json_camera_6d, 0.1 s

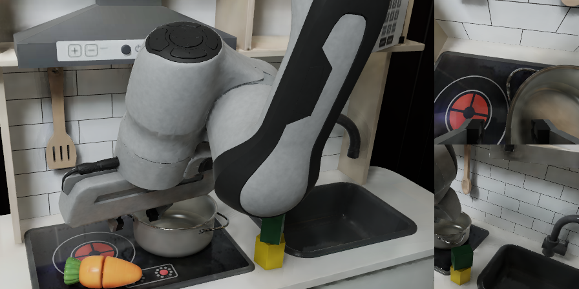R -108 96 655, -28 69 67, 84 -16 52, 41. Camera 460, 6 -92 -38
{"arm": {"position": [-0.108, 0.096, 0.655], "rotation": [-0.463, -0.707, 0.535, 0.841, -0.161, 0.516], "gripper": 0.041}}

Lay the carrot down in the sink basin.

{"arm": {"position": [-0.102, 0.074, 0.628], "rotation": [-0.509, -0.699, 0.503, 0.816, -0.204, 0.541], "gripper": 0.041}}
